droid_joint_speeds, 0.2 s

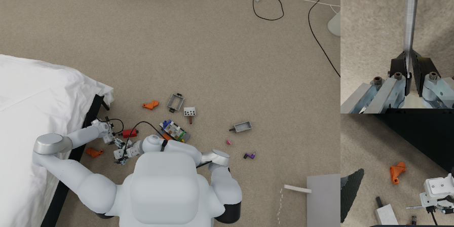R joints -30 81 -41 106 -11 -32 -41, 218 318 344, -6 83 -55, 89 29 34, 100. L joints -9 -33 93 -79 46 -3 25, 449 424 73, 32 9 -94, -42 91 -6, 10. Camera 43 -14 1495, 34 0 -94, 1 -100 0

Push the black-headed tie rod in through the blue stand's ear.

[-0.19, -0.15, 0.25, 0.07, 0.18, -0.07, 0.07, 0.00, 0.04, 0.26, -0.02, -0.49, 0.16, 0.49, -0.16, 1.00]
